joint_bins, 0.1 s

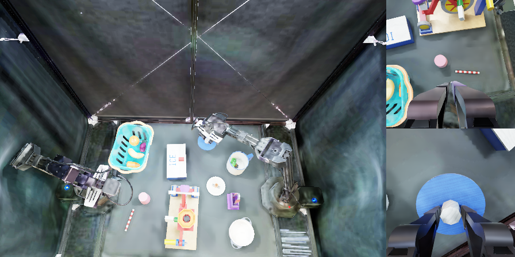R joints -36 25 -13 0 78 95, 273 -87 103, -1 -2 -100, 66 75 -2, 28. L joints -21 -47 23 3 90 -10, -50 300 307, -8 -40 -91, -98 19 0, 0. Camera -229 5 1247, 44 -1 -90, 2 -100 2

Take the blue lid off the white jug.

128 132 125 129 128 127 0 129 128 128 128 128 129 0
